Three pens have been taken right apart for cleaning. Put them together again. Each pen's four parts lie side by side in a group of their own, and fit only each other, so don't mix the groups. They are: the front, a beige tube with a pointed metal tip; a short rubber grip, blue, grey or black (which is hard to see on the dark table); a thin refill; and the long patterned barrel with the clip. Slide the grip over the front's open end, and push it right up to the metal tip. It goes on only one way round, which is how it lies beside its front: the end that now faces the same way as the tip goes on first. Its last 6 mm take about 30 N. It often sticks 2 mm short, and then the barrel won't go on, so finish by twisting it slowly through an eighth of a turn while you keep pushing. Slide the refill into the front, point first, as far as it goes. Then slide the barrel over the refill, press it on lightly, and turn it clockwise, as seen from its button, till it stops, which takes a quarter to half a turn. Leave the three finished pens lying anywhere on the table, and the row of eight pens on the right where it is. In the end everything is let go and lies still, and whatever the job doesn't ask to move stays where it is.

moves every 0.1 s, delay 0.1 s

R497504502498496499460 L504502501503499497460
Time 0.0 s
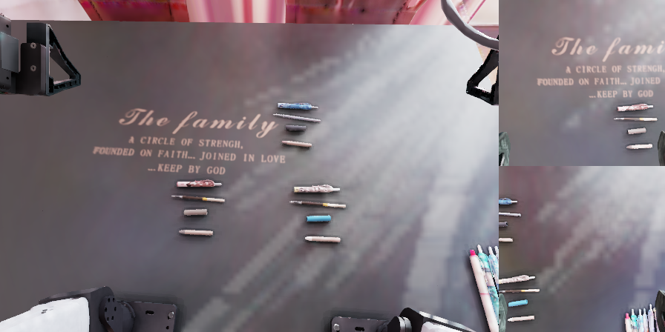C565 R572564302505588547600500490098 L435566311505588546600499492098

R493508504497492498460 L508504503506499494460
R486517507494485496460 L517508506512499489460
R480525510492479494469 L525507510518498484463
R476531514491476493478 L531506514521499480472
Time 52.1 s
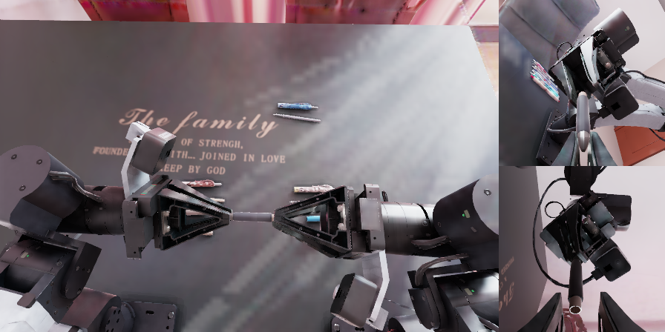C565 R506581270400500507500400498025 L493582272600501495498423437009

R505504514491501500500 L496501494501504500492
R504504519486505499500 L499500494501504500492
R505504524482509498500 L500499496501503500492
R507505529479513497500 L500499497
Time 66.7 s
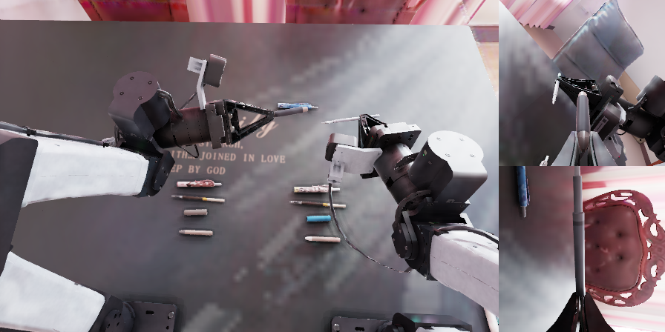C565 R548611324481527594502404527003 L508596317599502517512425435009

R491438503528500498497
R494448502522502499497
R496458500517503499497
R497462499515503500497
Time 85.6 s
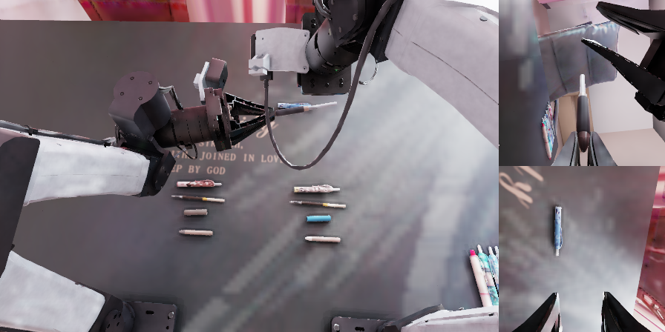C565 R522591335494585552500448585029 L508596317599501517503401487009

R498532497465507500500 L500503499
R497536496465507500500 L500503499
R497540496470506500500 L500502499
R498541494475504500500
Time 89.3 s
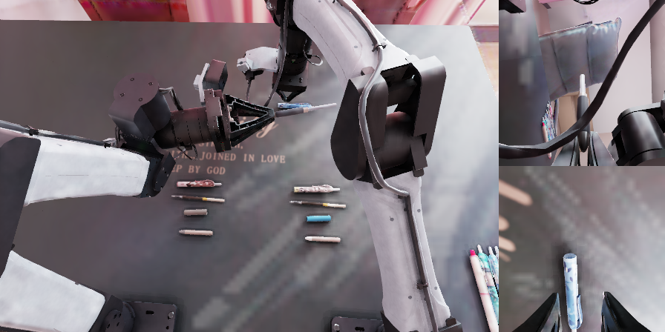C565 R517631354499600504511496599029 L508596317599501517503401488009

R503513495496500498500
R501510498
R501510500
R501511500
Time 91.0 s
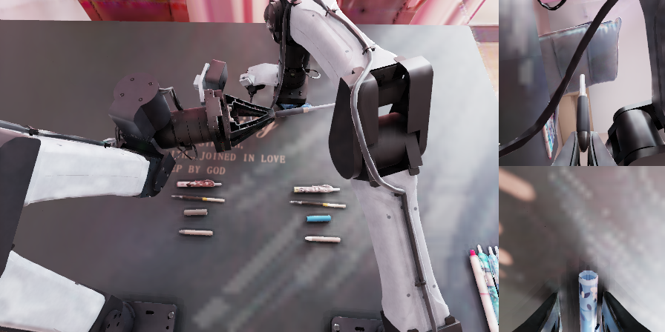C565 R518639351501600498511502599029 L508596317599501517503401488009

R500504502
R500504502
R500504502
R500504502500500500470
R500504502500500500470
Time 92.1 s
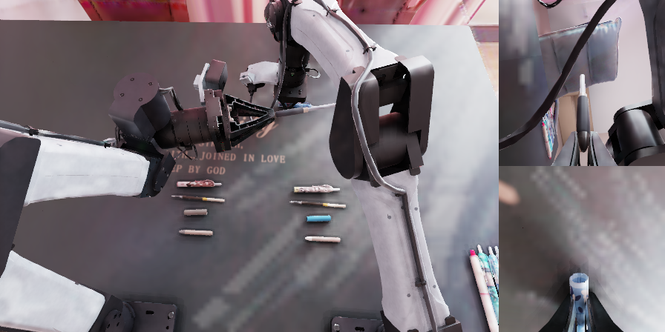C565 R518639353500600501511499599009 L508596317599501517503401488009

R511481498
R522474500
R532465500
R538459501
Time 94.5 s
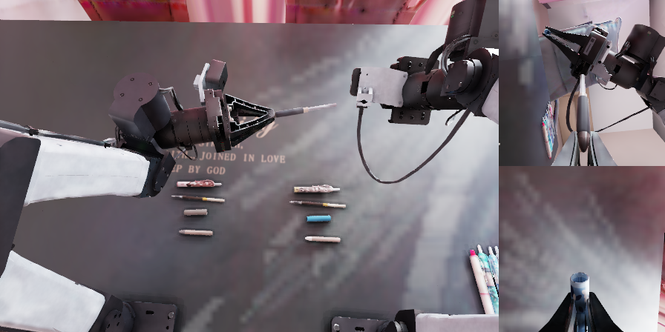C565 R559611337482577561507440579009 L508596317599501517503401488009

R501448504544495499491
R499447503544496498491
R499446501545497497491
R496444500545497496491
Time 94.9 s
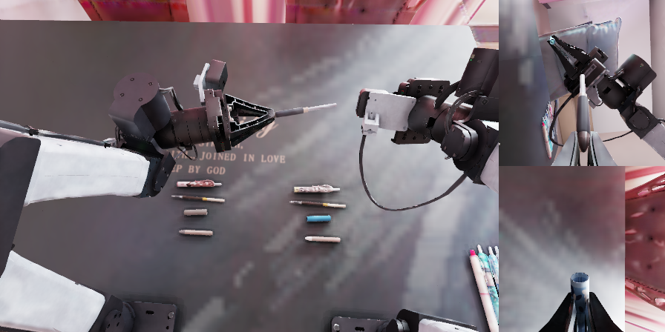C565 R560610334479558579506421560009 L508596317599501517503401488009

R495443497546498495491
R490442495546499495491
R486442492547500496491
R478442490541501497491
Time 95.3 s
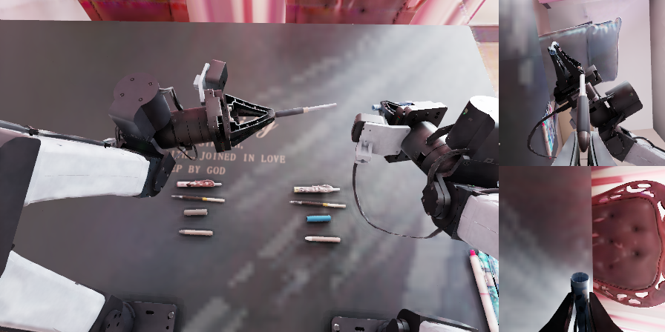C565 R558610329479535591503407537009 L508596317599501517503401488009

R473444491534501497491
R475445492529502498491
R483450493524504500491
R493455494520506501491
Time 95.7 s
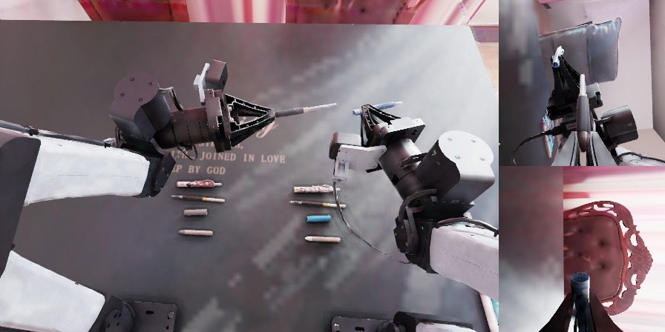C565 R547607326475518595498402518009 L508596317599501517503401488009

R495459496517506502491
R496462496515505503491
R494465496514504503491
R495467496513504503491
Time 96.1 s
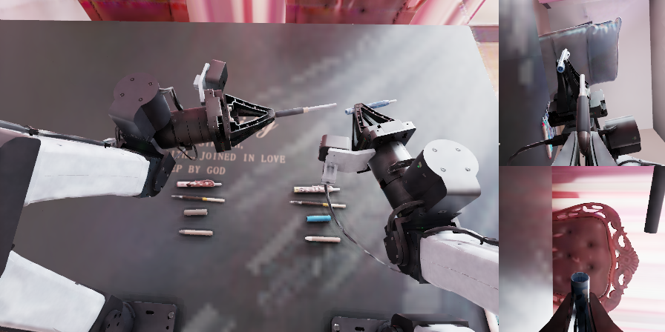C565 R544604325477513596497401513009 L508596317599501517503401488009

R495467496513504503491
R496467496512504503491
R496468496512503504491
R497468497512503504491
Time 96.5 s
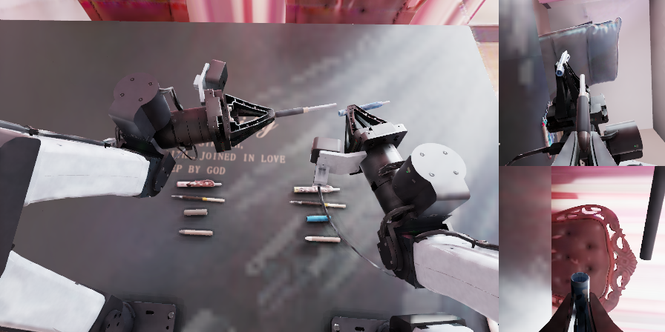C565 R541604324477512597496401512009 L508596317599501517503401488009

R500470497511503504491
R501470497511503504491
R503470498511503504491
R502470497511503504491
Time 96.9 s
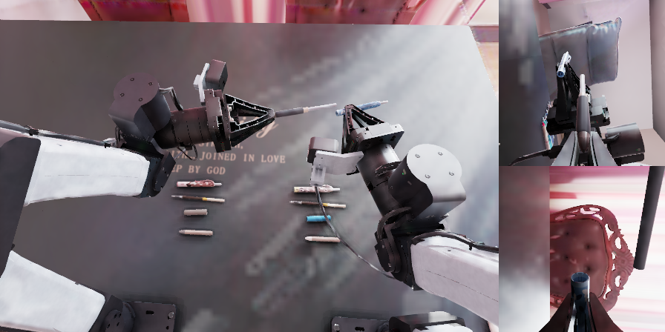C565 R540604324478512597496401511009 L508596317599501517503401488009

R502470497511502504491
R502470497511502504491
R502473498510502504491
R501481499507501503491
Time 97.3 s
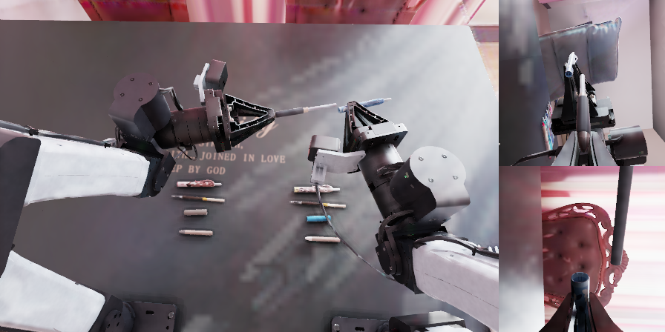C565 R540600323479507598497400506009 L508596317599501517503401488009

R500491500504501502491
R500497500
hold
R500502500
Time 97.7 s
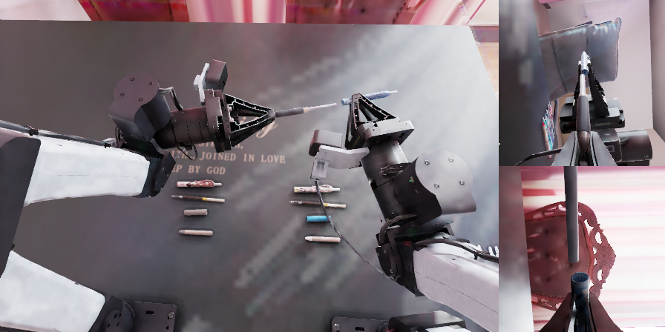C565 R540596323480501598500400501009 L508596317599501517503401488009

R500503500
R500503500
R500503500
R500503500
R500503500
R500503500
R500503501
R497504500
R494504499500501501491
R492503499
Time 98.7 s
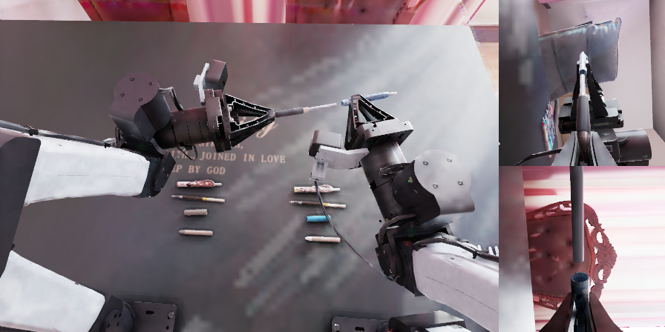C565 R540597323480502598500400502009 L508596317599501517503401488009

R495499499502502502491
R500495500503502502491
R503493500503502502491
R502494500502501501491
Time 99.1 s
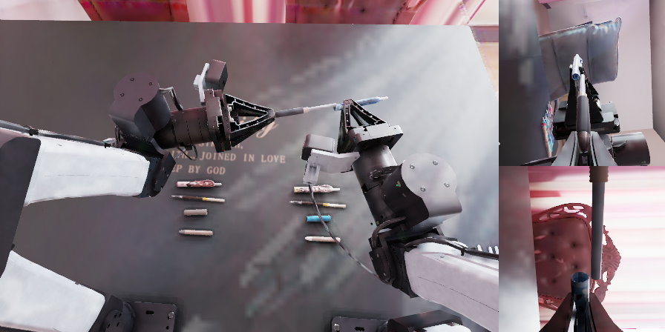C565 R538599323480503598500400503009 L508596317599501517503401488009

R502494500
R502495500
R502495500
R501496500
R501496500
R501497501
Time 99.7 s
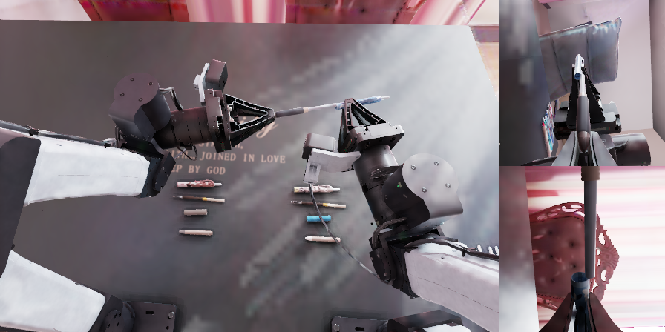C565 R538598323480502598501400502009 L508596317599501517503401488009

R501498501
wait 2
R499497501
R500496501
R500497501
hold
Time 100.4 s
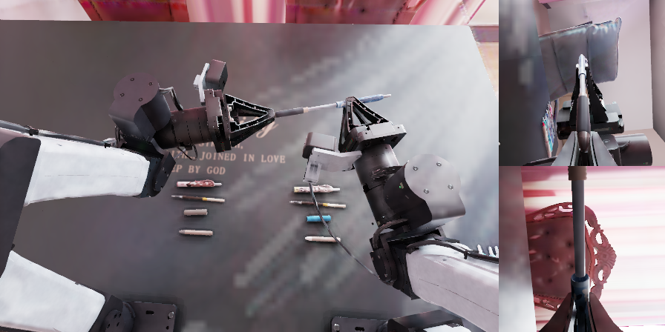C565 R538596322480500598501400500009 L508596317599501517503401488009

R499502502
R499502502
R499502502
R500501502
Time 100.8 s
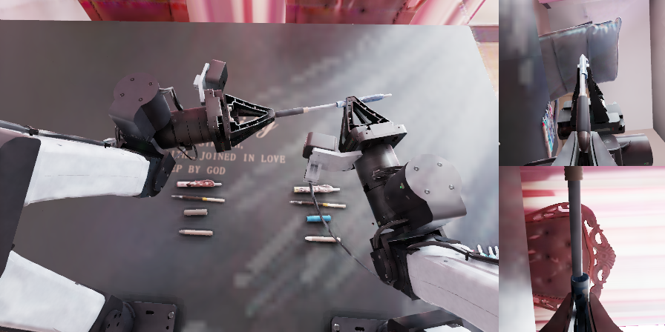C565 R538596322480500598501400501009 L508596317599501517503401488009

hold
hold
hold
hold
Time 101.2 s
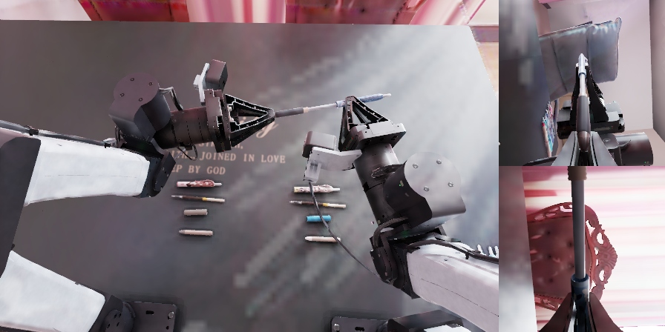C565 R538597323480501598501400501009 L508596317599501517503401488009

hold
R499499500
hold
R497499500
R496500499
R495500499
R493500499
R491500498
R490500498
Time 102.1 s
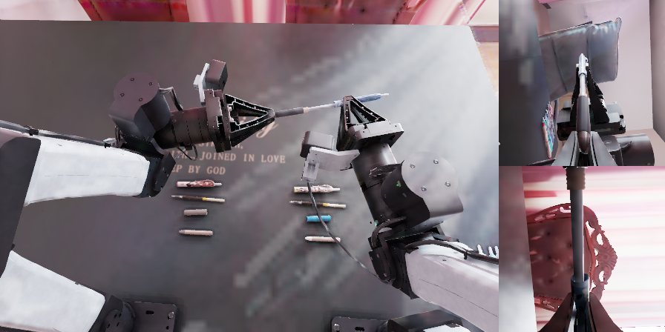C565 R537596323480501598501400501009 L508596317599501517503401488009

R487500498501502500491
R486500498
R486500498501503500491
R489498498501504500491
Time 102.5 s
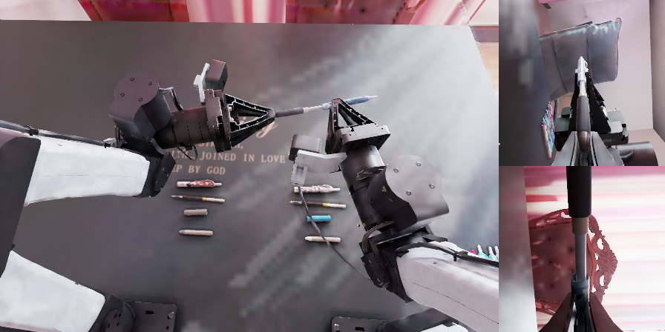C565 R532597322479501598501400502009 L508596317599501517503401488009

R491499498501504500491
R493499499501504500491
R494500500500503500491
R494499500
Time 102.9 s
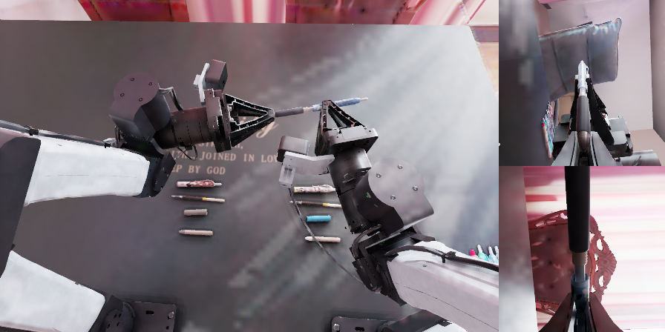C565 R528596321481501598501400501009 L508596317599501517503401488009

R496500500
R494500499
R492500499
R493499499
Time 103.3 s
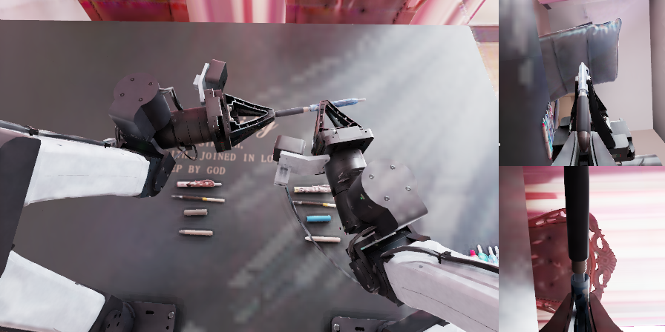C565 R527596321482501598501400502009 L508596317599501517503401488009

R496499500
hold
hold
hold
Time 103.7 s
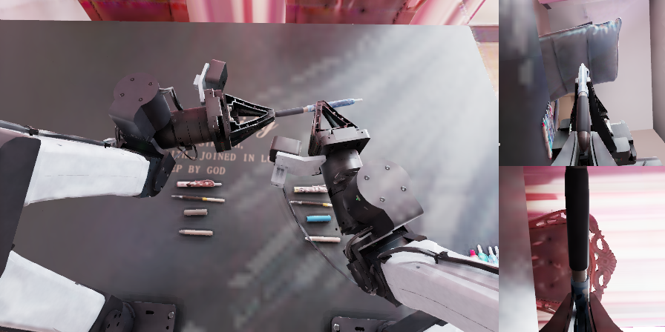C565 R526596321482501598501400502009 L508596317599501517503401488009

R498499500
hold
hold
hold
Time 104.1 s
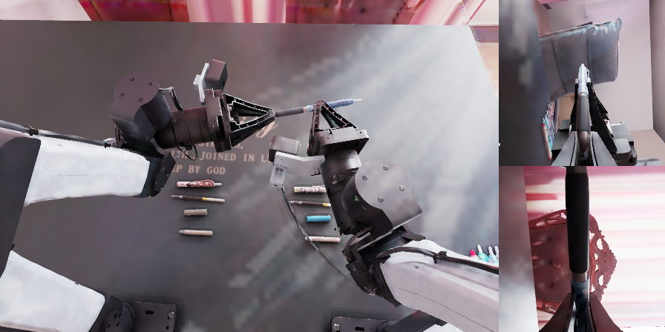C565 R525596321482502598500400502009 L508596317599501517503401488009

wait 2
R496499499501499500491
R493499499501497500491
R490499498501496500491
R488499497501495500491
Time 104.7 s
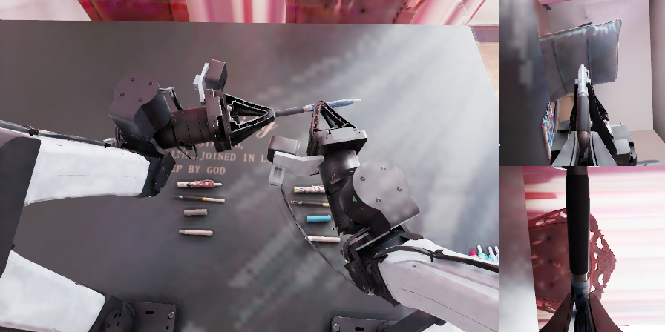C565 R525596321483501599501400501009 L508596317599501517503401488009

R486499497501494500491
R484499496500492500491
R484499496500492500491
R485499496500492500491
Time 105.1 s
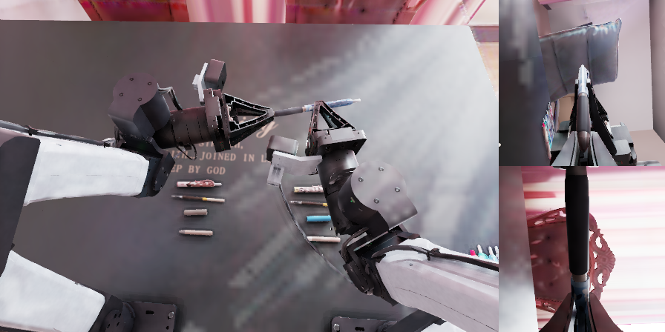C565 R525596321484501599501400501009 L507596317599501517503401488009

R485499496500492500491 L500500500507500501492
R485499496500492500491 L500500500514500502492
R485499497500492500491 L500500500523500503492
R485499497500492500491 L500500500529500504492
R486499497500493499491 L500500500533500505492
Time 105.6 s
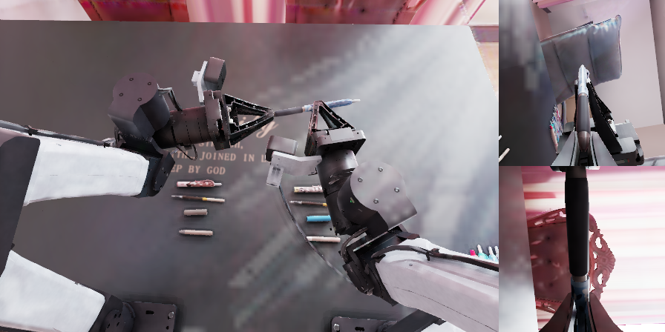C565 R525596321484500599501400501009 L507596317599501517505403476009

R487500497500493499491 L501501500535500506492
R488501497500494499491 L501501500536501506492
R490501497500494499491 L502502500536501506492
R491501498500495499491 L502502500536501506492
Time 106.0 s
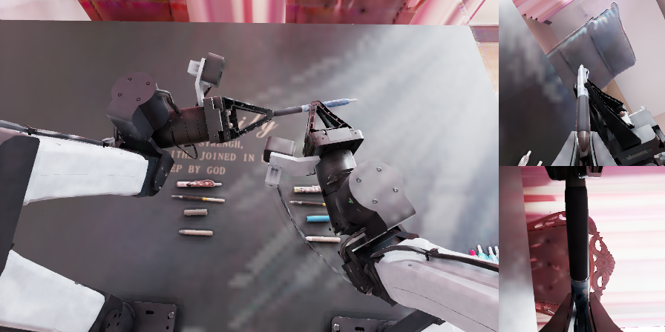C565 R524596320482500598501400500009 L507596317599501517510416446009

R493500498500496499491 L502501500536500506492
R493500498500496499491 L503501500537500506492
R494500498500497499491 L503501500537500506492
R494500499500497499491 L503501500538500506492
